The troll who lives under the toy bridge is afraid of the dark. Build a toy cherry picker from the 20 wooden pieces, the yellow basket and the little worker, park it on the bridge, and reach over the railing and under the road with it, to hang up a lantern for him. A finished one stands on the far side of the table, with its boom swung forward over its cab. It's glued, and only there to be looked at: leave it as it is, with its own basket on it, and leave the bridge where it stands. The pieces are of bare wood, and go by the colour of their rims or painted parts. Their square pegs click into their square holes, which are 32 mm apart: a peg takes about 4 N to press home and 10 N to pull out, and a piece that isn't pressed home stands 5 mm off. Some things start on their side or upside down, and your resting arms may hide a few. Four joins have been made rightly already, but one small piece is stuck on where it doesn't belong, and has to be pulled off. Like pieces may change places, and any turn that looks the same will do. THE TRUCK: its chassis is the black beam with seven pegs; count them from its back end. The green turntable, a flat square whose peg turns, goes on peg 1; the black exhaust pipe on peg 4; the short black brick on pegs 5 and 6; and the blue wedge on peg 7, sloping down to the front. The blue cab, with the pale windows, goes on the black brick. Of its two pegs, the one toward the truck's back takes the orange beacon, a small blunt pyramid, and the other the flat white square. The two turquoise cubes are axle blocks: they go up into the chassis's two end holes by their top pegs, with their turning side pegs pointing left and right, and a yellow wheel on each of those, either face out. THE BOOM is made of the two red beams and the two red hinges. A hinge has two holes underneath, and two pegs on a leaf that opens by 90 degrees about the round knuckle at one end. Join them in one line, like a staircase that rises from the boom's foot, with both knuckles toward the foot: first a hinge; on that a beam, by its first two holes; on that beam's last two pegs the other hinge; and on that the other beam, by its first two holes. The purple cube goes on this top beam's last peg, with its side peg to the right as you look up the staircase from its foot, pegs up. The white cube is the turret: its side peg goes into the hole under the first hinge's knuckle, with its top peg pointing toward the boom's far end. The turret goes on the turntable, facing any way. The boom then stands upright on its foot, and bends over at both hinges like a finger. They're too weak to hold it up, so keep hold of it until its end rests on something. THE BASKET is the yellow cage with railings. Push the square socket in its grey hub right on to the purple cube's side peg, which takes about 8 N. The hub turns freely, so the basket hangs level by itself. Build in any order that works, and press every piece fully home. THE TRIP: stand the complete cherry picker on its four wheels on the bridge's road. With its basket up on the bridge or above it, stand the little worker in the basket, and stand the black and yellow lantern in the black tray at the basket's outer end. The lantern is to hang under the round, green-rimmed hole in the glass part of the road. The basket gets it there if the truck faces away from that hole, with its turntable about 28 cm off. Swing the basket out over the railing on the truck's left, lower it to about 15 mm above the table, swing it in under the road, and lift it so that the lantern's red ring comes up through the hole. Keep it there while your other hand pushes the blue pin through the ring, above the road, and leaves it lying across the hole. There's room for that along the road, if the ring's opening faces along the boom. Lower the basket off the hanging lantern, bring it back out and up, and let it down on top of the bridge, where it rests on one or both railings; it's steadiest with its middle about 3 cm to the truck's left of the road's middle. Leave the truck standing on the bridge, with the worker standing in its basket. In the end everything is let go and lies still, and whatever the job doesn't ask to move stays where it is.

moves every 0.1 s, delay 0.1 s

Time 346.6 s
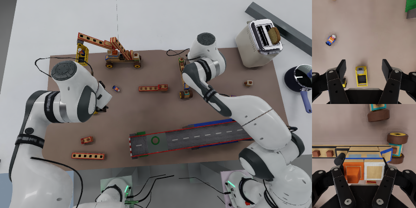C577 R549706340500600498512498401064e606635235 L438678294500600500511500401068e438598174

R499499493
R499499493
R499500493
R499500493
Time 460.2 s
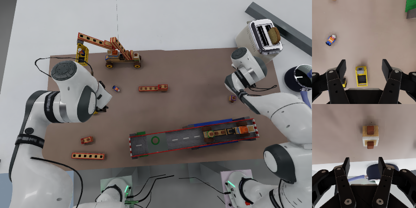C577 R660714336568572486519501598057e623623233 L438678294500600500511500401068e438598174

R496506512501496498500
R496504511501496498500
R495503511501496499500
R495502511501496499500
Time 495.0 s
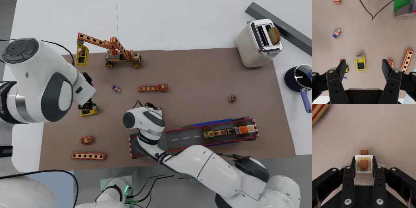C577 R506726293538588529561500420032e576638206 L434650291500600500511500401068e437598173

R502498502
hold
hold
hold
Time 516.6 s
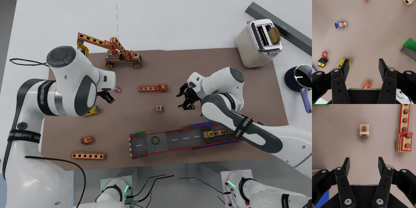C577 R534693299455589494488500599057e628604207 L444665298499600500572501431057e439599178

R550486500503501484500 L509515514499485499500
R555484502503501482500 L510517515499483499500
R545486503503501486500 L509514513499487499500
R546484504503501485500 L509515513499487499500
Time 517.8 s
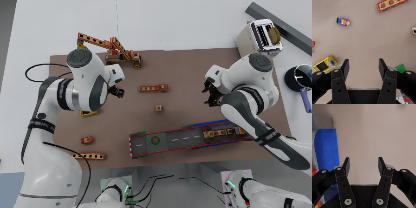C577 R565678300487599498487501599057e630600196 L449675303500600500594500465057e439600183

R532491503503501489500 L516526519499474500500
R523496502502501492500 L515527520499473500500
R518499502502501494500 L514528520499473500500
R516501503502501494500 L514527520499473501500
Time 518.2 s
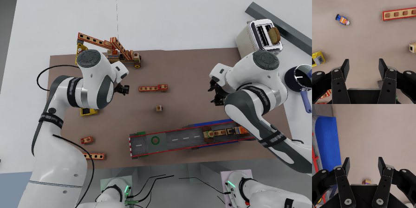C577 R572674300495600499487500599057e631600195 L454682306501600500600499494057e439601187

R516501503502501494500 L514527520499473501500
R515501503502501495500 L514527520499473501500
R511501502502501496500 L513526520499473502500
R507500501 L513526521499473502500
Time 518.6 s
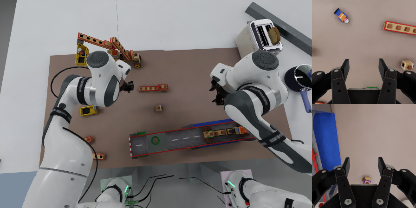C577 R574674301498600500487500599057e631600195 L458689310502600500598498522057e440602192

R504501499 L513526521499473502500
R501501498 L512526522499473502500
R501501498 L512526523499473502500
R501502498 L512526524499473502500
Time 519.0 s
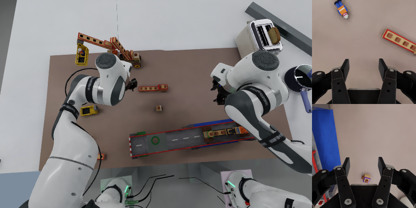C577 R575674302500600501488499599057e631599195 L462696312502600500588498548057e441604196

R501502498 L512526525499473502500
R501502499 L511527525499473503500
L511527525499473503500
L511527525499473503500
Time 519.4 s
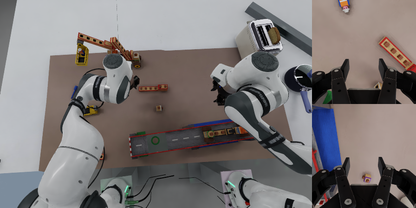C577 R576675301500600501488499599057e631599194 L466702316502600500571498571057e442606201

L512527525499473503500
L511527525499473503500
R499500502 L511528525500473503500
R499500502 L511528525500473503500
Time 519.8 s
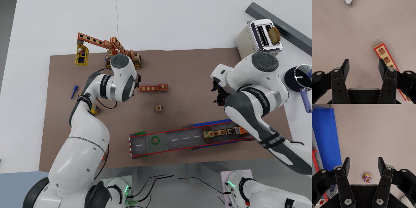C577 R576675301500600501488499599057e631599194 L470709319502600500548499588057e443609206

L511528524500473503500
L510526523499476503500
L508522521499481503500
L506519520499484503500
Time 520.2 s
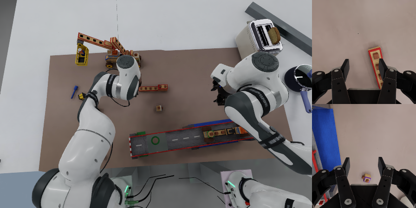C577 R576675301500600501488499599057e631599194 L474715322502600500524500597057e445612211

L505517519500486502500
L504515517500488502500
L504515516500489502500
L504513515500491502500
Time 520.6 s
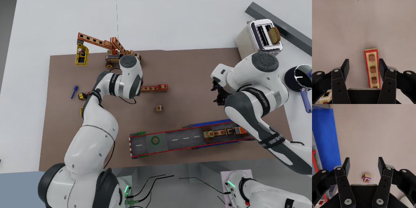C577 R576675301500600501488499599057e631599194 L475718325502600500510500599057e447614214

L505514515499491502500
L506514515499490502500
L505513513499492502500
L504511512499495502500
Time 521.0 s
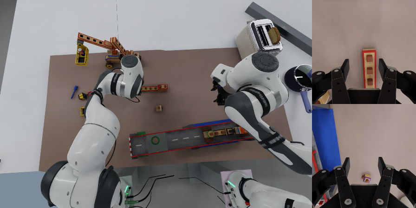C577 R576675301500600501488499599057e631599194 L476720326502600500503500600057e447616215

L503509511499497502500
L501508510
L501507510
L501507509
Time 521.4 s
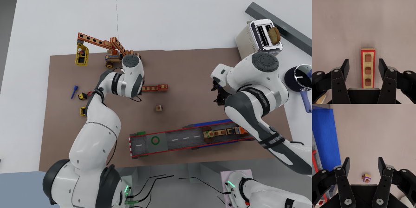C577 R576675301500600501488499599057e631599194 L477721327502600500499500600057e448617216

L502507508
L501505505
L500503502
hold
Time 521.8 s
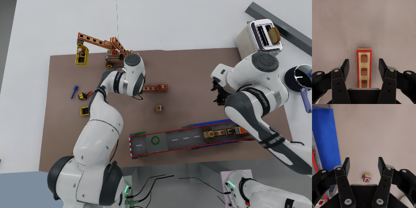C577 R576675301500600501488499599057e631599194 L478723329501600500498500600057e449619218

L498497499
L498497498
L498497498
L498498497
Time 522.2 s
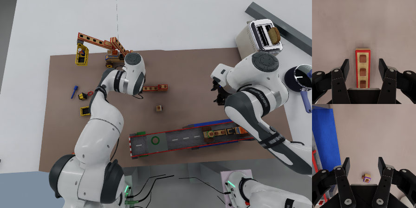C577 R576675301500600501488499599057e631599194 L478723330500600499498501600057e449619219

L499499497
L499499497
L499499497
L499499497
L499499497
L499499497
L499499497
L499499497
L499499497
L500498498
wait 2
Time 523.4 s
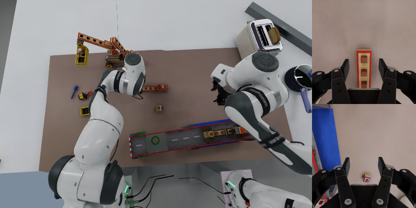C577 R576675301500600501488499599057e631599194 L477722329500600499498501600057e449619219

hold
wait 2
L500506501
L500511501
L500511502
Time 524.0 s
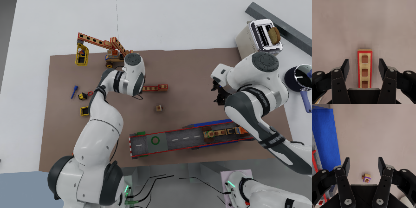C577 R576675301500600501488499599057e631599194 L477723328500600499498501600057e449619218

L501513503
L501514505
L501515506
L501515507
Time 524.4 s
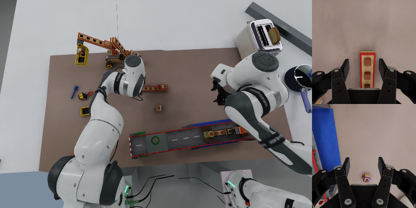C577 R576675301500600501488499599057e631599194 L477725327500600498498502600057e449619218

L501515508
L502515509
L502516510
L502514510
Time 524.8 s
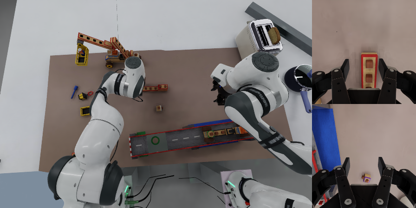C577 R576675301500600501488499599057e631599194 L477727326500600498498502600057e449619218

L502512510
L502510510
L502509510
L502508510
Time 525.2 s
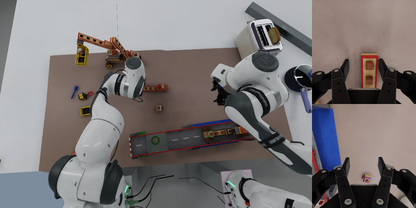C577 R576675301500600501488499599057e631599194 L477728327500600498498502600057e449619219

L501508509
L501506508
L501502507
L500499505
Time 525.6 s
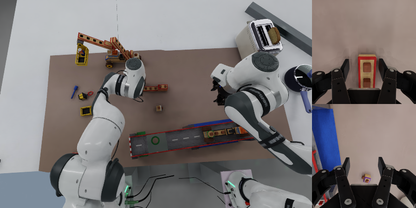C577 R576675301500600501488499599057e631599194 L477731328500600499498501600057e450620220

L500498503
L499498500
L499498498
L499499498
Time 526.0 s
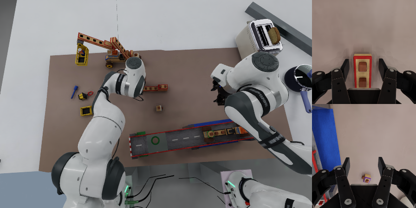C577 R576675301500600501488499599057e631599194 L477730330500600500498500600057e450621221

L500499497
L500499497
L500499497
L500499498
L500499498
hold
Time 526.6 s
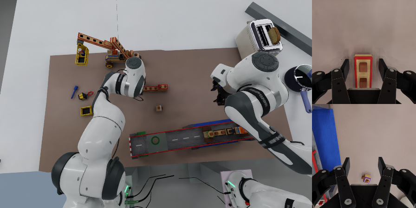C577 R576675301500600501488499599057e631599194 L477730329500600499498501600057e450621221

hold
L500499499501501500460
L500499499501501500460
L500499499501501500460
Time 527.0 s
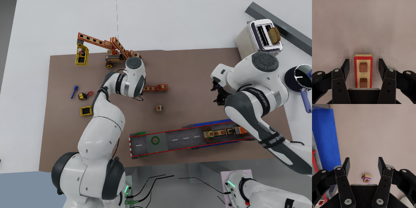C577 R576675301500600501488499599057e631599194 L477730329500600499498501600047e450621221

L501499499501500500461
L501499499500500500468
L501499499500500500468
L501499499500500500468
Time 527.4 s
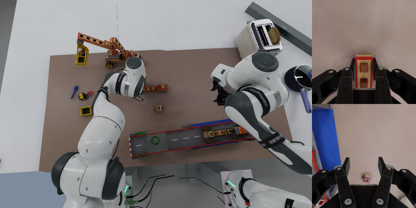C577 R576675301500600501488499599057e631599194 L477730329500600499498501600032e450621221

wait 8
R500495500 L498495498
R500490500 L496491496
R508485502 L486486486
R517482504 L476483475500498500490
R517486502 L476486476
R525491503 L471489470
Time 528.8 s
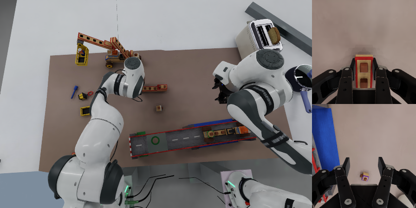C577 R577672303499600502488498599057e631599194 L475727327499600500497500600032e449618218

R531497504 L469493467500498499490
R538501506 L465496464
R531501502 L473498473
R534503502 L473497472501500498490
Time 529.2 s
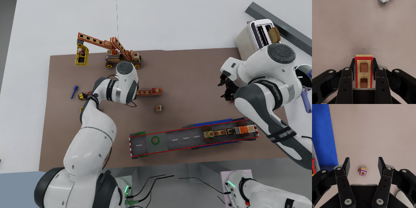C577 R585671307499600502487498599057e632599195 L466724318498600499494501600032e446612211

R536505502 L472496470501499498490
R542507504 L469495467
R533507501 L476496474
R533507502 L474495473502499497490
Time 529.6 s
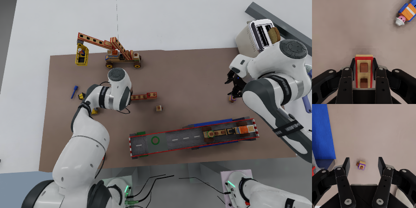C577 R594671310499600502487498599057e633599195 L458724310498600498492502600032e443608204

R532507503 L473494471502499497490
R536508505 L469494467502499497490
R528507503 L477495475502499497490
R523507502 L476494474502499497490
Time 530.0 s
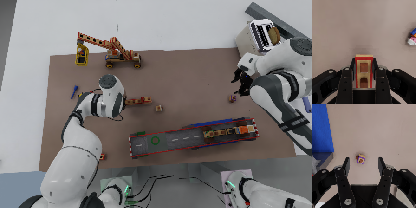C577 R603673312500600501487499599057e635599196 L449723302498600498490501600032e441604196

R517506501 L475493472502499497490
R516506501 L470493469502499497490
R513505500 L477494476502499497490
R510504499 L475493475502499497490
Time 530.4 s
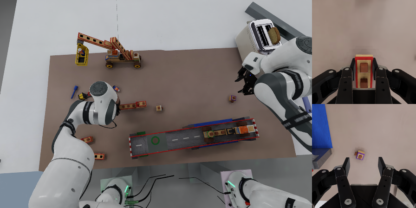C577 R608674314500600501487499599057e636599196 L442722294498600498488502599032e438601189

R507503498 L474493473502499497490
R505503497 L470493470502499497490
R505503497 L477494477502499497490
R505503497 L476492476503499498490
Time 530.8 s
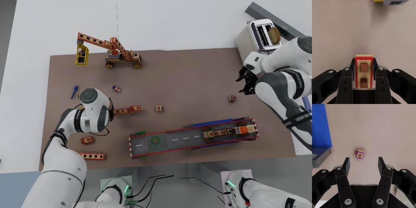C577 R609674314499600501488499599057e636599196 L434721286499600498486502599032e437599182

R504502497 L474492474503499498490
R503501497 L469492470503499498490
R501500497 L475493477503500498490
R500499497 L473492476503500499490
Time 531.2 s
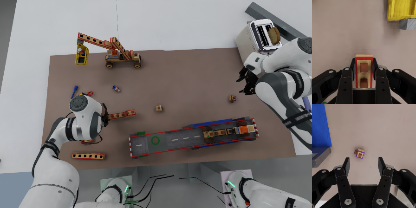C577 R610675314500600501488499599057e636599196 L426720278500600497484502599032e435598174

R500498497 L471491474
R500497497 L466491470503499500490
R501497497 L473491477
R501498498 L472491475
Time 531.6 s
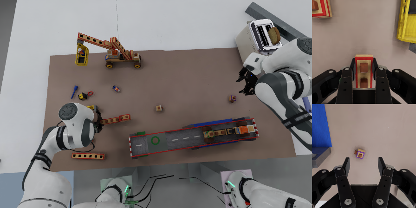C577 R610675314500600501487499599057e636599196 L418719270500600498482502598032e434598167

R501499498 L471490473502500499490
L467490469502499500490
L473491475
L473490473
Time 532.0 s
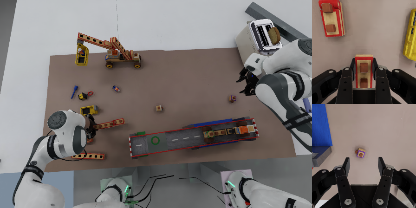C577 R610674313500600501488499599057e636599195 L410718263501600499479501598032e434598160

L472490471501500499490
L469490469
L473491474
L477492476501500500490
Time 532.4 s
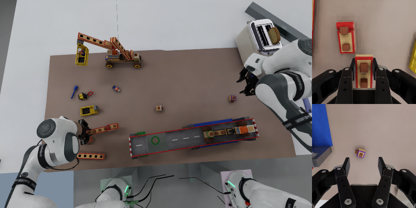C577 R610675313500600501488499599057e636599195 L404717256501600499478501598032e434598154

L481494479
L483495481501500500490
L484495484
L485495486
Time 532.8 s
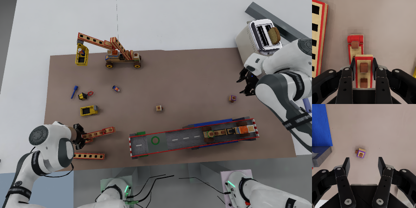C577 R610675313500600501488499599057e636599195 L398717250501600499477501597032e434599150

L486494488
L488494490
L489495491502500500490
L490497491
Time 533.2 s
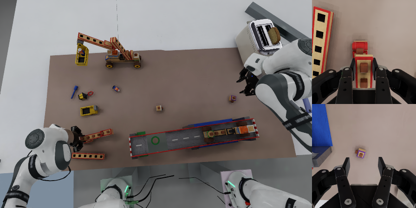C577 R610675313500600501488499599057e636599195 L395718247501600499476501597032e435599148

L489498491
L490497493
L492495496
L493494499
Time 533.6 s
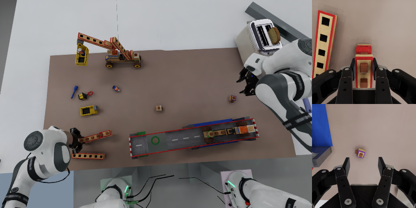C577 R610675313500600501488499599057e636599195 L394719245501600498475502597032e435599147

L493494500
L493494500
L493494500
L494494500
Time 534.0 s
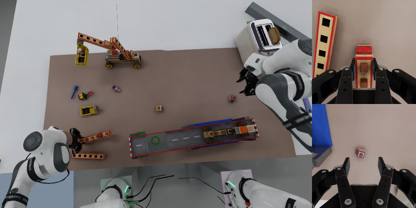C577 R610675313500600501488499599057e636599195 L393718245501600499476502597032e435600147

L496496500
L499498500
hold
hold
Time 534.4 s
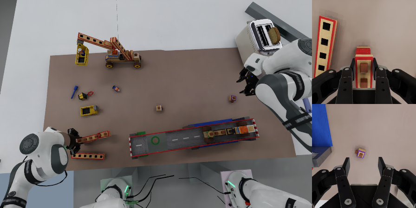C577 R610675313500600501488499599057e636599195 L392717245501600501476500597032e435600145

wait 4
L499501500499500499490
hold
L499504500
L499506500
L500506500
L500506500
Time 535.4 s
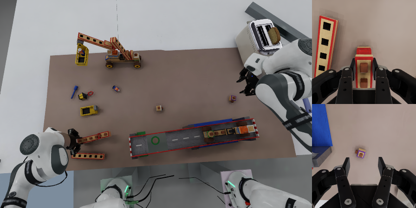C577 R610675313500600501488499599057e636599195 L392717244501600501476500597032e435600145

L499506501
L499505502
L499504502
L499504502
L499504502
L499504502
L499504502
